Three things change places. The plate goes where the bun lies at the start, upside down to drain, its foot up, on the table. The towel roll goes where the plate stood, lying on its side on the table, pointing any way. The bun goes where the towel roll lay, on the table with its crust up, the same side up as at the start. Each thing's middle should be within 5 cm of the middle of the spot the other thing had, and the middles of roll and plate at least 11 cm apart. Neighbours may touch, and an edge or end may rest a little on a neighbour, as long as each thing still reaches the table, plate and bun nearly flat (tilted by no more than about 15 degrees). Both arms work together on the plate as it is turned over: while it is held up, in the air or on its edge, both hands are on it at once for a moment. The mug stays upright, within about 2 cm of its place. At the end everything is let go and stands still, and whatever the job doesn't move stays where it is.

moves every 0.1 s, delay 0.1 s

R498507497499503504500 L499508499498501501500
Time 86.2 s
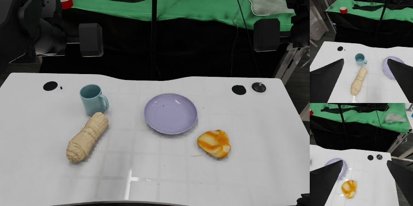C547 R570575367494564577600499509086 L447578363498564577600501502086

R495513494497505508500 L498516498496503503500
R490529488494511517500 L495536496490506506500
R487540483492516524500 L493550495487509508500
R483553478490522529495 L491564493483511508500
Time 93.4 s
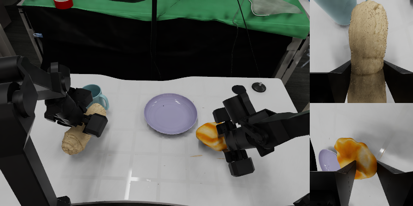C547 R542647347483587546531549418032 L438646359511596527593500464045

R429486508498477498500 L461446496508484505500
R427491507498478498500 L457448496509483506500
R425493508498479498500 L455450496510482507500
R426495509498481498500 L454450496510481507500
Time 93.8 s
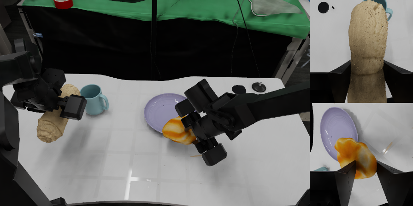C547 R516644349474589537553545428032 L423628358496593537598510485045

R425497508499483499500 L459454496509483506500
R425499508500484500500 L463458496508485506500
R424501508501486500500 L474471497506489504500
R425502508501487501500 L484482498504493502500
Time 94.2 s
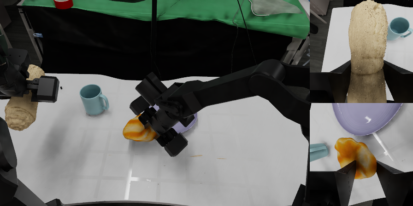C547 R486645352467590529569544442032 L407612356480587545598519507045

R425504508501488501500 L492492499501497501500
R426503509501489502500 L498497500
R438511507501492501500
R451519504500494500500
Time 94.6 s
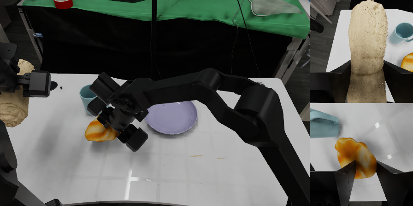C547 R458648354462589525576546453032 L406610356479587545598519510045

R474528502499497498500
R491532502499499497500
R499526501
R499518500
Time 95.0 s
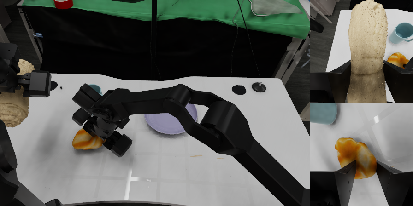C547 R452661354464591522578542454032 L406610356479587545598519510045

R500507501500500500514
R499501501500500500508
R498498501500500500519
R497495502500500500511
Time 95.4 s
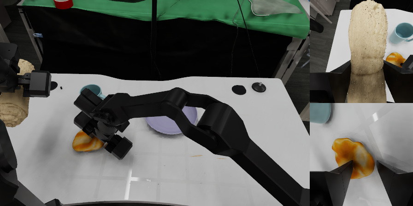C547 R451661354464591522578542454047 L406610356479587545598519510045

R498497501500500500508
R499498501
hold
hold
